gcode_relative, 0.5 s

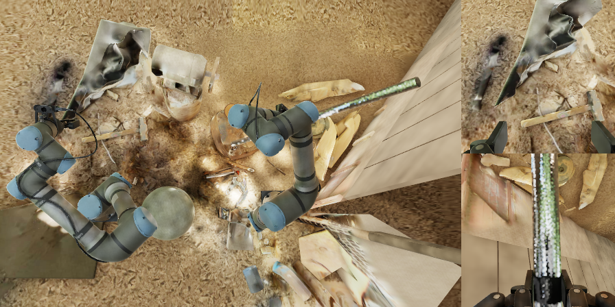R 301 -387 793, 11 -78 -61, 99 10 6, 30. L 374 542 544, 50 0 -87, -2 -100 -1, 88. Camera -5 -9 1839, 18 -12 -98, -2 -99 12

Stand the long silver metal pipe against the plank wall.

T1 G91 G1 X66.5 Y-98.1 Z-60.0 A-5.0 B0.7 C-16.1 S0.0
